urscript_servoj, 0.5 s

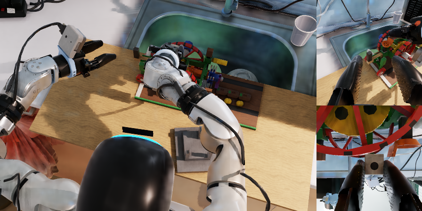R joints -89 -14 70 40 -68 -12 61, 461 -1 147, 85 -11 -52, 13 99 0, 24. L joints -66 84 -61 7 -88 14 -28, 390 160 194, 70 -65 -28, -67 -74 5, 42. Camera -90 -50 860, 47 8 -88, 16 -99 0
servoj([-1.5571, -0.2428, 1.2141, 0.7057, -1.1938, -0.2099, 1.0642]) # right
rq_move(176) # right
servoj([-1.1497, 1.4628, -1.0602, 0.1253, -1.5315, 0.2480, -0.4895]) # left
rq_move(118) # left

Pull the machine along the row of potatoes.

servoj([-1.5585, -0.2330, 1.2160, 0.7284, -1.1943, -0.2075, 1.0564]) # right
rq_move(111) # right
rq_move(117) # left
